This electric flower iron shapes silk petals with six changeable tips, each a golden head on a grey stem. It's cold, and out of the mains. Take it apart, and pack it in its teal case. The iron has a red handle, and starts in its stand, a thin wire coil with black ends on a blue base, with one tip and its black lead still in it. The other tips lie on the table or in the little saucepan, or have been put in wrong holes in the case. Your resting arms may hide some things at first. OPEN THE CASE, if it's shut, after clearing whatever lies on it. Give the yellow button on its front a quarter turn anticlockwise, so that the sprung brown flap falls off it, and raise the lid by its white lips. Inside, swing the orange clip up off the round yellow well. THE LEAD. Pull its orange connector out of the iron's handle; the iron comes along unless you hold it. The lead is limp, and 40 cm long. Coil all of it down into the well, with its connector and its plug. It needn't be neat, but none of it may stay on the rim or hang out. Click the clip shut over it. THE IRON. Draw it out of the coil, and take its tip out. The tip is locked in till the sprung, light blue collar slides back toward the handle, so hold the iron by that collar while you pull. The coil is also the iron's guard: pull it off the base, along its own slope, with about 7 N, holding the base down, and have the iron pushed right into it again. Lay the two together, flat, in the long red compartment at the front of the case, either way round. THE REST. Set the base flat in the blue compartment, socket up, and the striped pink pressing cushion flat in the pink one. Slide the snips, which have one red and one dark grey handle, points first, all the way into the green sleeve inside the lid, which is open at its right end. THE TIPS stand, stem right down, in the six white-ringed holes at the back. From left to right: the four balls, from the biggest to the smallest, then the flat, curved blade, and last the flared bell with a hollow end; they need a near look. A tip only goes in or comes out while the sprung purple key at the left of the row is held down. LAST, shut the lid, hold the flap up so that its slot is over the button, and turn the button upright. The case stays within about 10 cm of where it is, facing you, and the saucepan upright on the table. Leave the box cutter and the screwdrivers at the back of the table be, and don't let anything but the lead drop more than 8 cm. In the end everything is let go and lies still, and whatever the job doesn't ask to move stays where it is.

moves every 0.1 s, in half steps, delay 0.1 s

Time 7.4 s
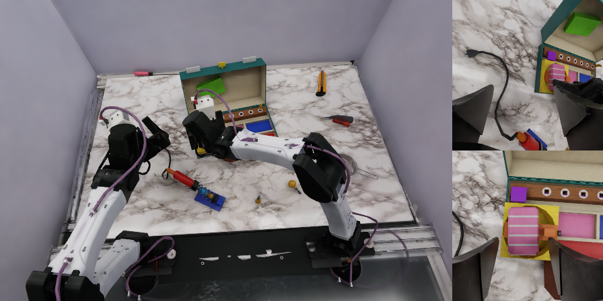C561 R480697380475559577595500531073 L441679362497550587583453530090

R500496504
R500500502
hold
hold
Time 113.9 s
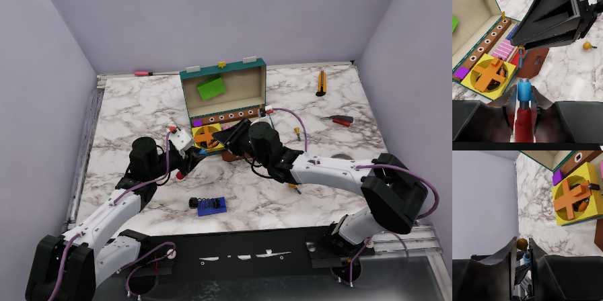C561 R492676366438530573544590501017 L480683353578522558560498420019

R516496497
R514496497
R514496497
R514498497
R512498497
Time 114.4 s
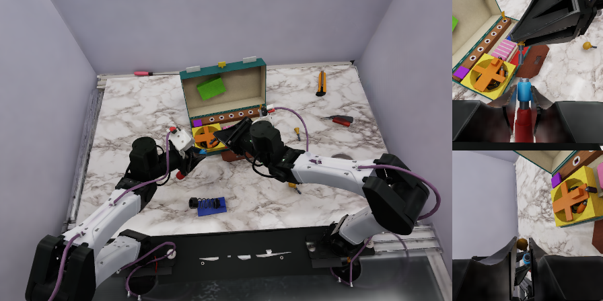C561 R493675366439530573544590501017 L480683353578523558560498420019

R510504499
R508510499
R506516500
R504514500
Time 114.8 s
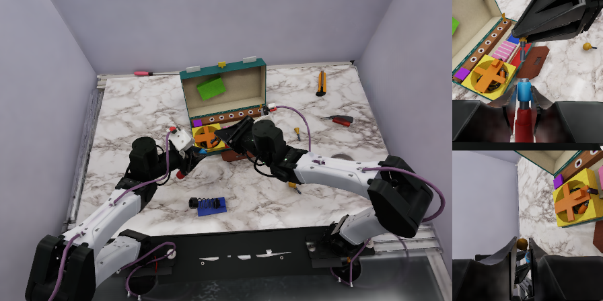C561 R494674366439529574544590502017 L480682353578522558560499420019

R504510500
R502506502 L498504498
L498504498
L498504498
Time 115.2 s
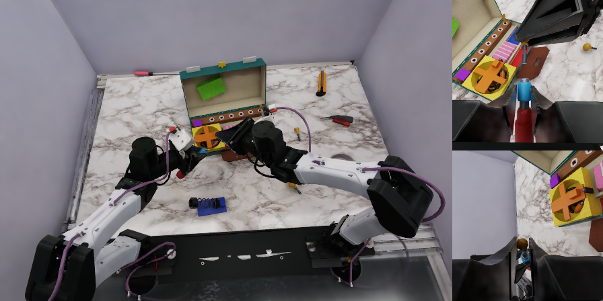C561 R495675365439530574545589501017 L480682353579521558560499420019

hold
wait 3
R506502506508498493490 L489524485495504508490
R515504511515494487490 L478550471489508517490
R521506515523492480490 L471572456484512525490
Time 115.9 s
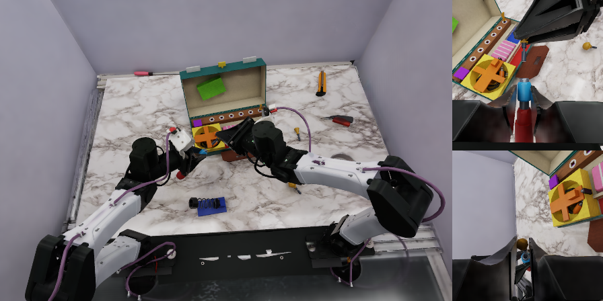C561 R495676366440531574547588502017 L480683352579523557559498419019

R523504517529490476490 L459582451480512529490
R521498517531486476490 L450586447480512529490
R517494513531484478490 L449580449482510527490
R521492515533482476490 L447580449484510529490
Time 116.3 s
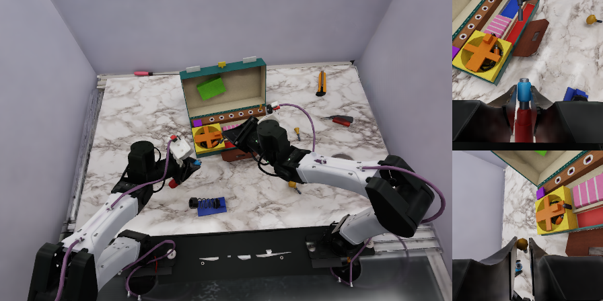C561 R501679370444531577558581511017 L474693347577536553557499418019

R523492515536482474490 L447578449484510529490
R517490511533482478490 L453566455488508525490
R519488515536482476490 L453564461487506523490
R523486519540480473490 L454560467489504521490
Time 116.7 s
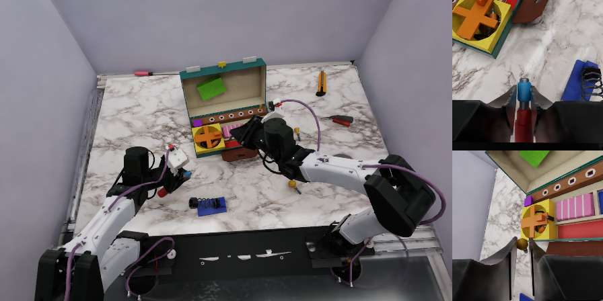C561 R506682373445529578568569523017 L466703342571549550557501418019

R529486522544480469490 L461554479493502516490
R532488524548480467490 L469552486495500510490
R530488524548478467490 L485550485490502505490
R528488524548478467490 L495542486490502501490
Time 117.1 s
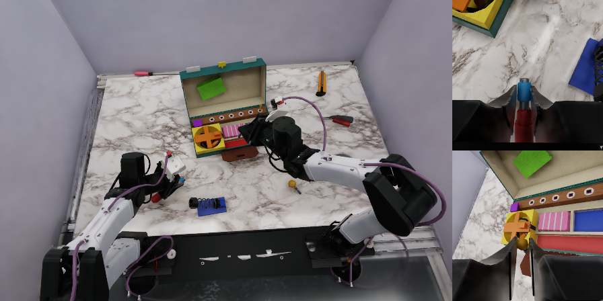C561 R513683377445525580577552537017 L460711340567556550559502419019

R530492526546480465490 L499530492
R528496526546480465490 L500524496
R528504526544480463490 L500522498
R528508526542480463490 L500520500
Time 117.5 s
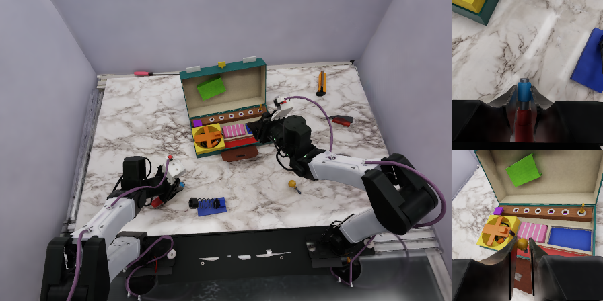C561 R521683382445519581582529549017 L459715338566557548559499419019

R513502517532484474490 L500518496
R509500513529484478490 L500514494
R505498510525486482490 L500508494
R509502511523486484490 L499508492
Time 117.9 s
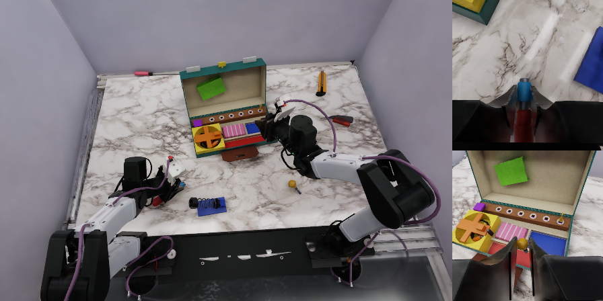C561 R526686386445516582583510554017 L459717339566557549559500419019

R507504510517490489490 L501508492
R502504506510490493490 L501508492
R496504500506492498490 L501508492
R496504500502494500490 L499506492
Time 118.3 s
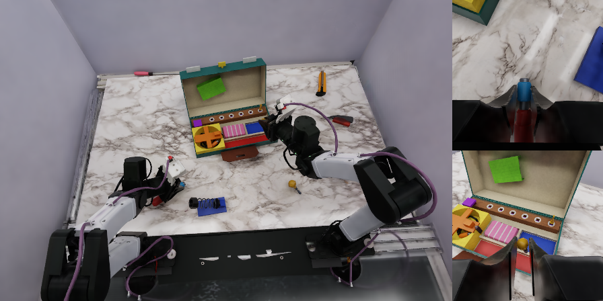C561 R529687388445515582583500555017 L460717339567556548558500419019

R498510500 L500506494
R500514502498496500490 L500506494
R500514500 L498506496
R496508498 L498506496
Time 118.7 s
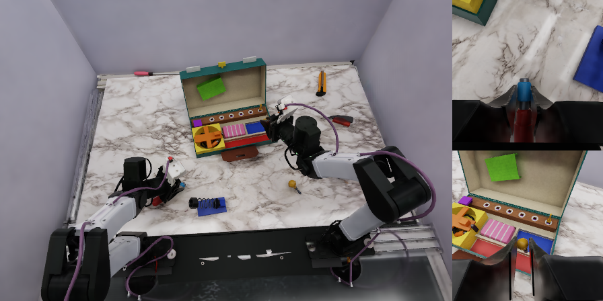C561 R531688389446516583584500554017 L460717339568556548557500418019

R492504497500494500490 L498506496
R488502497500494502490 L498504496
R488502497500492502490 L498504496
R486502497500492502490 L498504496
R486502497500492502490 L498504496
R488500497500494502490 L498504496
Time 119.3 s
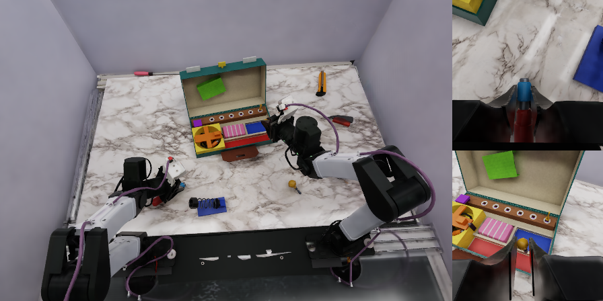C561 R532689389446517583584500554017 L460717339568556547557500418019

R490496499 L498504496
R492492499 L498504496
R496494500 L498504496
R498496502 L500504496
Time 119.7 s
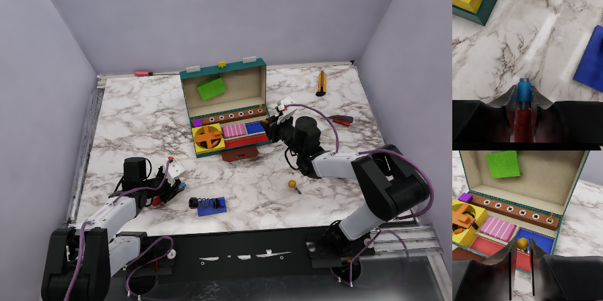C561 R531690388445516582583500556017 L460717339568556547557500418019

L500504496
L500504496
L500504496
L500504496496498502524
L498504496496498502524
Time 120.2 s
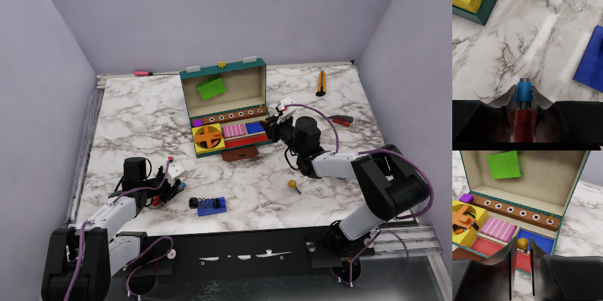C561 R531690388444516582583500556017 L460717339568556547557500418020

L498502498498498502522
L499494508
L501494508
L499494508
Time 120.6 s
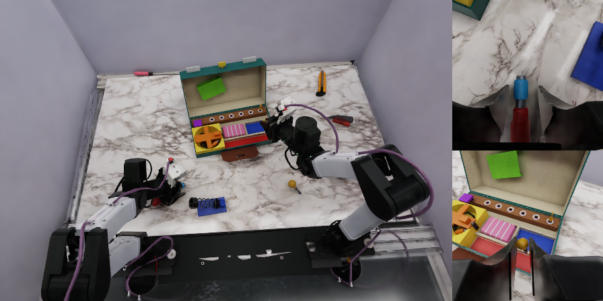C561 R531690388444516582583500556017 L460718337568558546557498418042

L499494508
L504472502500502498500
L510448495496506494500
L512418535503510488500
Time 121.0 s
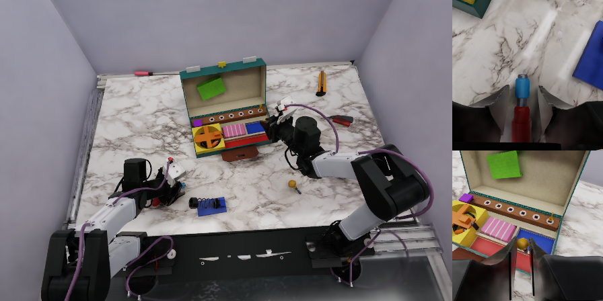C561 R531690388444516582583500556017 L459718337566559546559498419042

L517388583517514483500
L530376618528524472500
L540376628534532464500
L542390618534534462460
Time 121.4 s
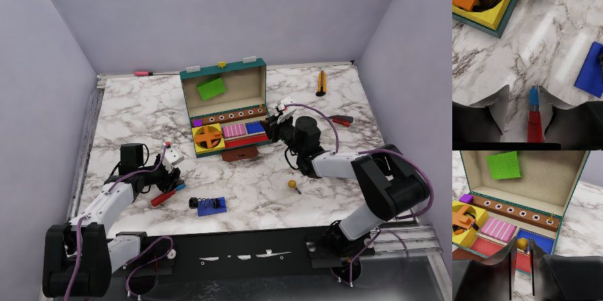C561 R530689388444516582583500556017 L459708346569557545557495418042

L539396612534532466460
L533402602534528470472
L531410602536526472500
L527422604534524472500
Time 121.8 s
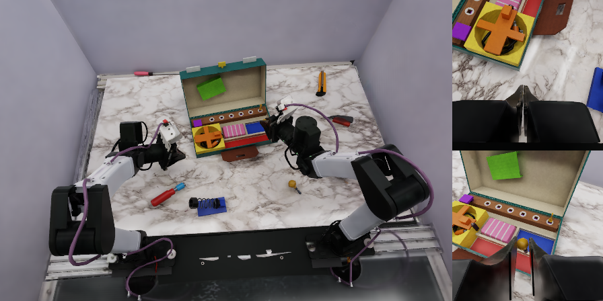C561 R530689388444516582583500556017 L463700361579545541549493413000

L525430605532524474500
L525440607532524474500
L523446609532524474500
L522454599530524474500
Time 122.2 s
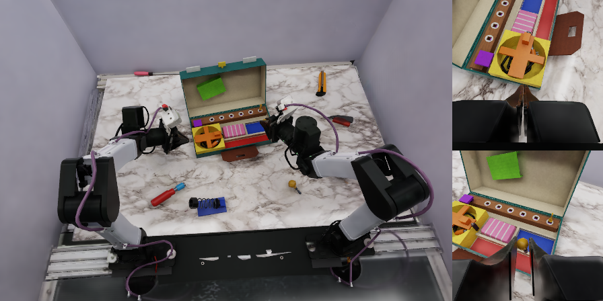C561 R530689388444516582583500556017 L465698375584536539544494411000

L520462597528524474500
L520464593529522476500
L517462583529522478500
L517464571527520482500
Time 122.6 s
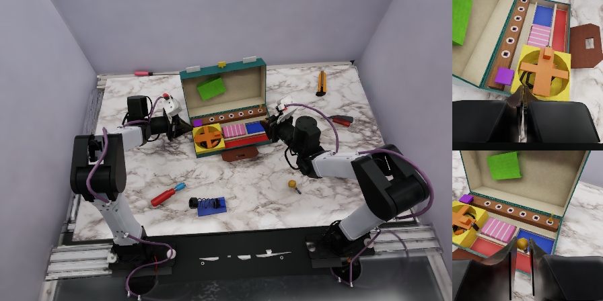C561 R530689388444516582583500556017 L467701389589528536540493408000

L516466559527518484500
L513466551525516486500
L515470543523516488500
L514472531519516491500
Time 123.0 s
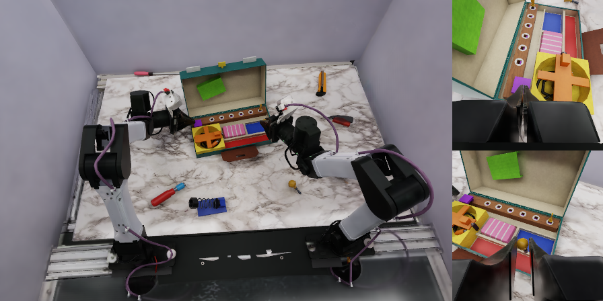C561 R530689388444516582583500556017 L468703397591523536538494408000

L516474523520514493500
L515476515518514493500
L515478513516512493500
L515482513516512495500
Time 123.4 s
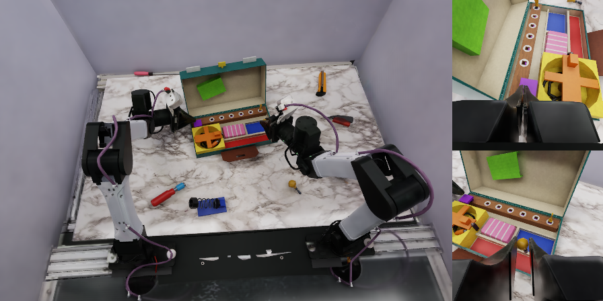C561 R530689389444516582583500556017 L468704399591522535537495407000

L517484513516512495500
L517480513516512495500
L515474513518512495500
L515472513516512495500
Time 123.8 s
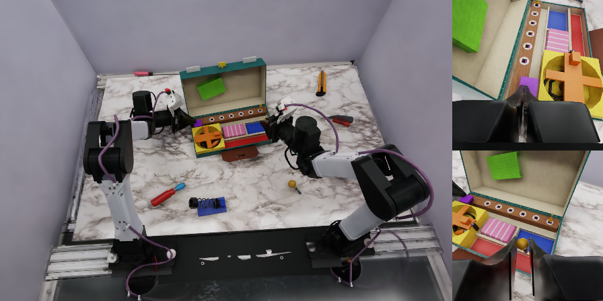C561 R530689389444516582583500556017 L468706400591522535537494407000

L515472513516512495500
L515472513516512495500
L515472511516512495500
L512474507514512495500
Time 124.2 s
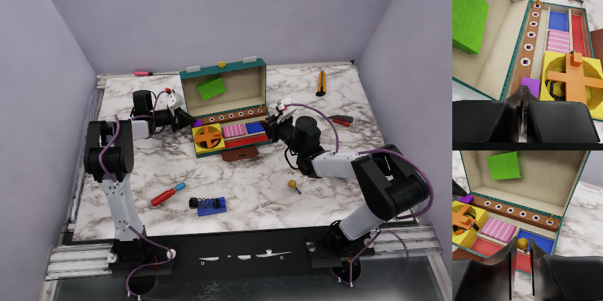C561 R530689388444516582583500556017 L469706401591521535537495407000

L510478503512510497500
L506486500508506497500
L502494498
hold
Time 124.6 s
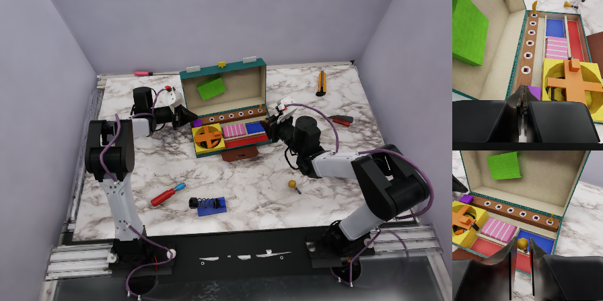C561 R530689388444516582583500556017 L470703402593518532533499405000

L500504498
L498506498
L498506498
L498506498
L498506498
L498506498
L498506498
L498506498
R485502517 L500514498
R472504536500504500490 L500524496
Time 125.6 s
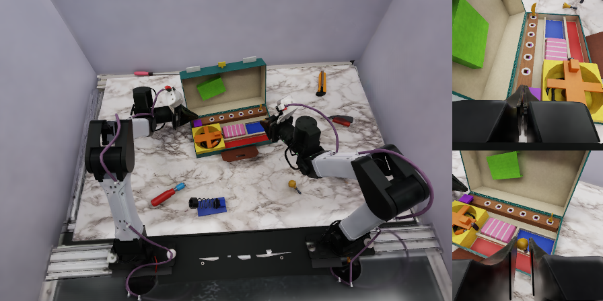C561 R530689389444516582583500556017 L470702402593517532532500405000

R453510553 L500532496
R440516558 L502536496
R447514544498504498490 L500528498
R449510545 L502522500
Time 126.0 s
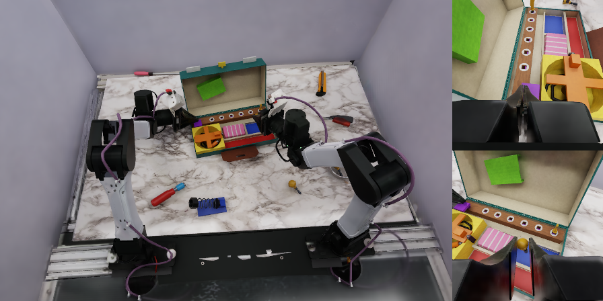C561 R523692397444517581582500557017 L470706401593517531532499405000

R449506549 L502526498
R453506547 L502528498
R449514547 L501530492
R449516543 L503530486492498503500
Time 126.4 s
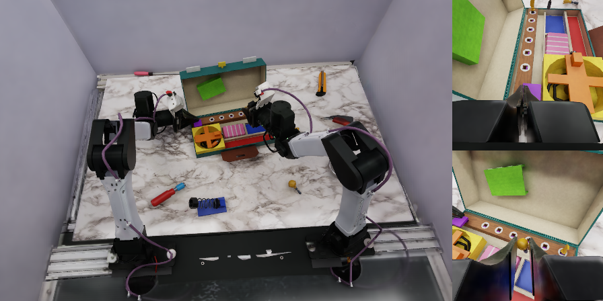C561 R515692405444516581582500557017 L470706401594516531531503405000

R460510533 L503532486490498503500
R464504530500502500490 L503532482488498503500
R469500524502502500490 L505534478486496501500
R472496526 L505534478486496501500
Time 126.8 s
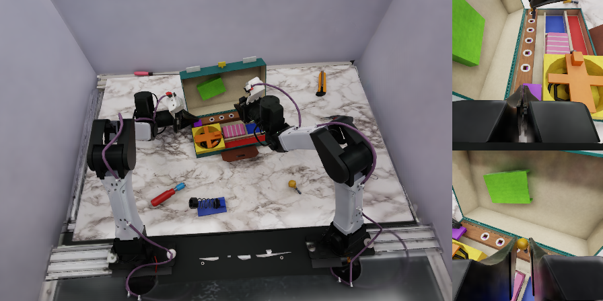C561 R508694411444516581582500557017 L470706401594515531531506405000

R477510510 L504534474484496501500
R482522495 L506534470480496501500
R487524489 L506536470476496502500
R489522491 L506534472476496502500
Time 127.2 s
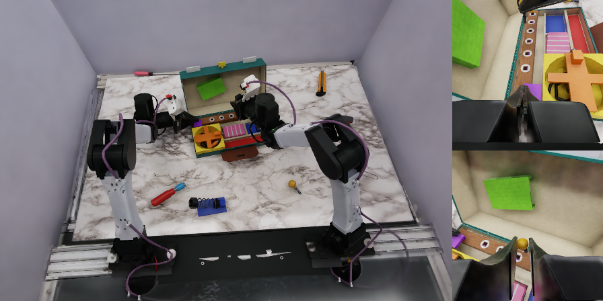C561 R505695413444516581582500557017 L471706401594514532531511405000

R493516492 L504534476476496502500
R495514492 L504534476476496502500
R495512492 L505534478474496502500
R495514490 L504534476474496502500
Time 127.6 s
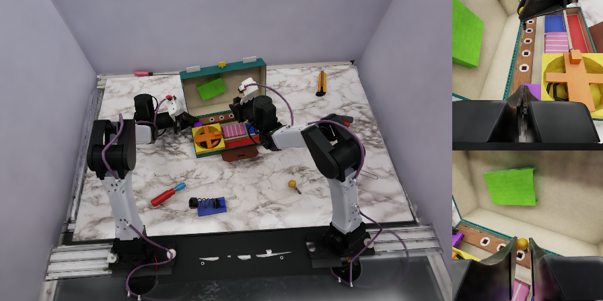C561 R504698413444517581582500557017 L471706400594514532531511405000

R495518488 L503532480476496502500
R497518488 L503530482478496501500
R499516488 L501530484478496501500
R501512488 L501530486480496501500
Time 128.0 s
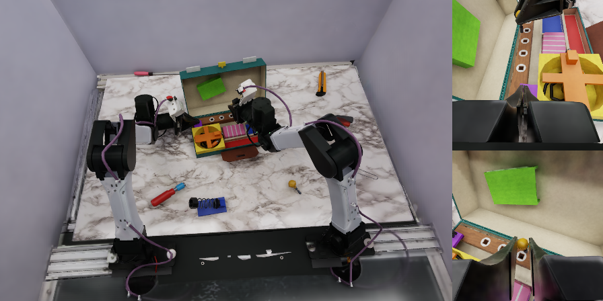C561 R503699413444516581582500557017 L471706399594514531530509405000

R501510490 L499530486480496501500
R501510490 L499530488482496501500
R501510490 L499530488480496501500
R501510490 L499530488482496501500
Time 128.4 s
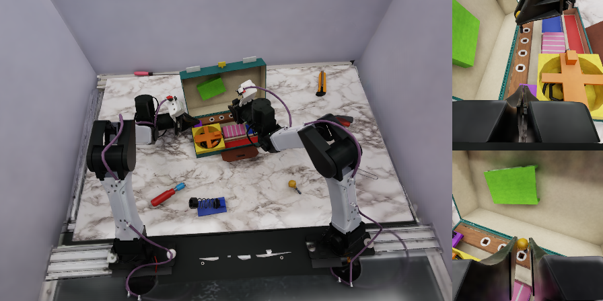C561 R503699413444516581582500557017 L471706399594514531530509405000

R502506494 L499530488482496501500
L499530488482496501500
L499530488482496501500
L499530488482496501500
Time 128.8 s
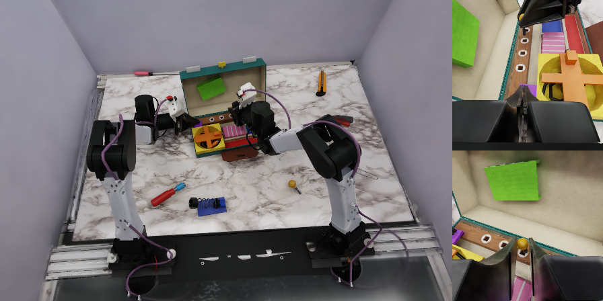C561 R503700411445516582583499556017 L471706399594515531530509405000

L499530488482496501500
L499530488482496501500
L499530488482496501500
R498504498 L499530488482496501500
R498508496 L499530488482496501500
R498510494 L499530488482496501500
R496510494 L499528488482496501500
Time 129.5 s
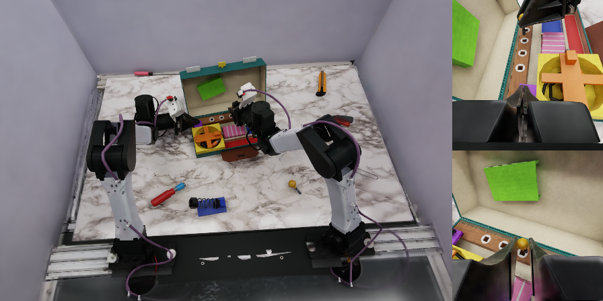C561 R503700411445515582583499556017 L471706399594515531530508405000

R496504494 L499530488482496501500
R496500498 L499530488482496501500
R498496498 L499530488482496501500
R498496500 L499528488482496501500
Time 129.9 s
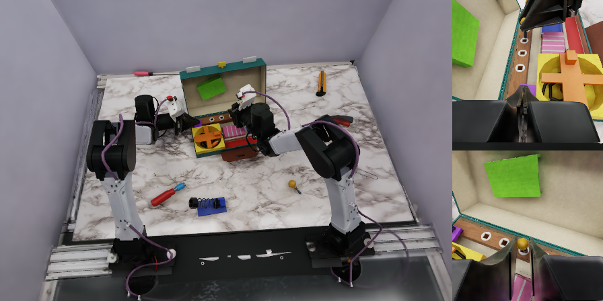C561 R503702411445516582583499556017 L471706399594515531530508405000

R498496500 L499528488482496501500
L499530488482496501500
L499528490482496501500
L499528490482496501500
L499528490482496501500
L499528490482496501500
L499528490482496501500
L499530490482496501500
L499528490482496501500
R500494504496498500490 L499528490482496501500
R502490506494498500490 L499528490482496501500
R503488510490500501490 L499528490482496501500
R505482514488500501490 L499528490482496501500
R505472518488500503490 L499528490482496501500
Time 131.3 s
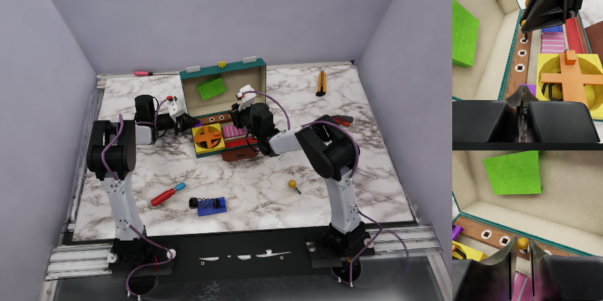C561 R503703410445518582583501556017 L471706398594515531530508405000

R507468518488500503490 L499528490482496501500
R505472512490498503490 L499528490482496501500
R505474508494498502490 L499528490482496501500
R502476504 L499528490482496501500
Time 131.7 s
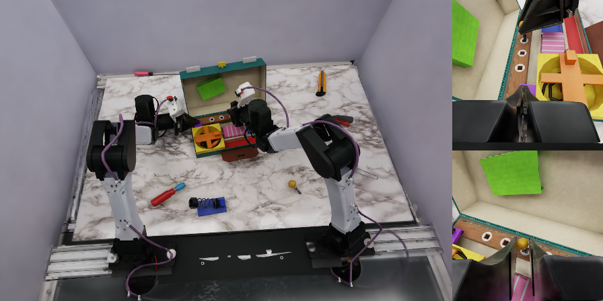C561 R502703411446522581583504555017 L471706398594515531530508405000

R502476502 L499528490482496501500
R500480500 L499528490482496501500
R500482500 L499528490482496501500
R502482502 L499528490482496501500
R502482502 L499528490482496501500
R502482502 L499528490482496501500
R502482502 L499528490482496501500
R504482502 L499528490482496501500
R502482502 L499528490482496501500
R502482502 L499528490482496501500
R502482502 L499530490482496501500
R500484502 L499528490482496501500
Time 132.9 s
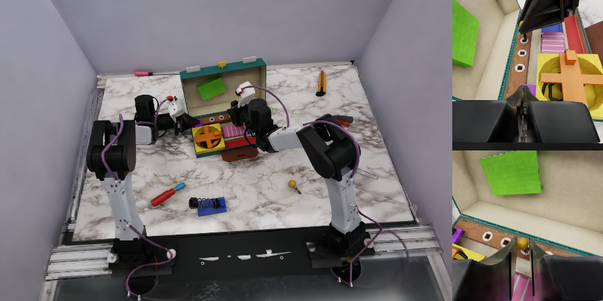C561 R502703411446523581584505555017 L471706398594515531530508405000

R498484504 L499528490482496501500
R498484506 L499528490482496501500
R500486506 L499528490482496501500
R500488506 L499528490482496501500
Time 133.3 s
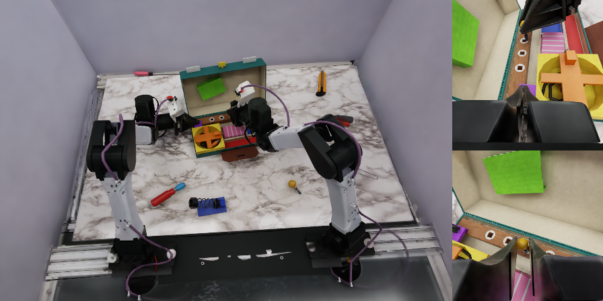C561 R501702411444524579583506556017 L471706398594515531530508405000

R502490506 L499528490482496501500
R502492504 L499530490482496501500
R502494504 L499528490482496501500
R500496502 L499528490482496501500
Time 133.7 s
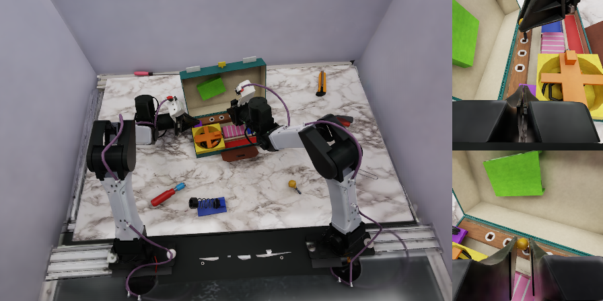C561 R502702411445524580583506556017 L471706398594515531530508405000

L499528490482496501500
R498496500 L499528490482496501500
L499528490482496501500
L499530490482496501500
L499530490482496501500
L499528490482496501500
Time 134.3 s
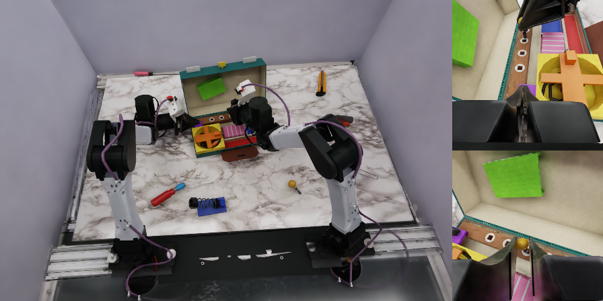C561 R502701411444523580583506556017 L471706398594515531530508405000

L499528490482496501500
L499528490482496501500
L499528490482496501500
R504504502 L499530490482496501500
R508504503 L499528490482496501500
R510506505 L499528490482496501500
R512508507 L499530490482496501500
R508508503 L499528490482496501500
R504508500 L499528490482496501500
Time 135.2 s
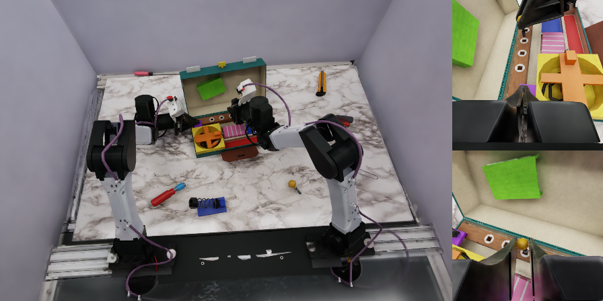C561 R502700412445522580583506555017 L471706398594515531530508405000

R496510494 L499530490482496501500
R493510492 L499530490482496501500
R495510492 L499528490482496501500
R498510496 L499528490482496501500
R498510496 L499530490482496501500
R498510496 L499528490482496501500
R498510496 L499528490482496501500
R500510496 L499530490482496501500
R500510496 L499528490482496501500
R498510496 L499528490482496501500
R500510496 L499530490482496501500
R500510496 L499528490482496501500
R500510496 L499530490482496501500
R500510496 L499528490482496501500
R500510496 L499528490482496501500
R498510494 L499528490482496501500
R495514492 L499528490482496501500
R493514490 L499530490482496501500
R495518490 L499530490482496501500
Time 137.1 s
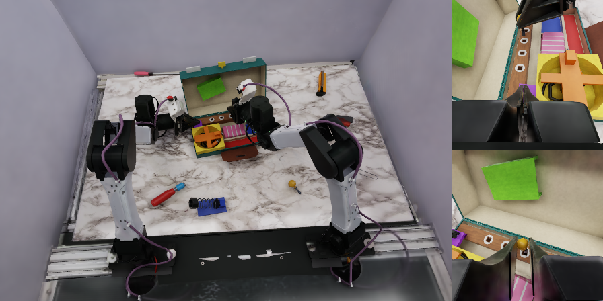C561 R502700412445521580583506556017 L471706398594515531530508405000

R499518492 L499528490482496501500
R504518496 L499528490482496501500
R506518500 L499528490482496501500
R506516500 L499530490482496501500
